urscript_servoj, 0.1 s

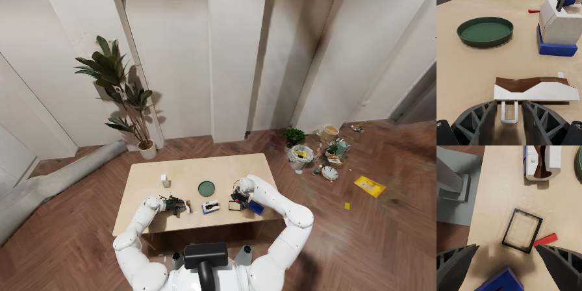R joints 0 -38 -15 -88 17 18 67, 447 -208 125, -1 18 -98, 97 24 4, 71. L joints 38 -48 -11 -48 -45 -11 -54, 514 183 14, 25 -76 -61, -95 -31 0, 30. Camera -78 -30 1257, 68 -5 -73, -7 -100 0
servoj([-0.0049, -0.6652, -0.2623, -1.5345, 0.2936, 0.3213, 1.1765]) # right
rq_move(28) # right
servoj([0.6614, -0.8362, -0.1954, -0.8312, -0.7770, -0.1932, -0.9373]) # left
rq_move(158) # left

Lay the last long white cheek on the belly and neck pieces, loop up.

servoj([0.6619, -0.8398, -0.1933, -0.8245, -0.7732, -0.1955, -0.9354]) # left
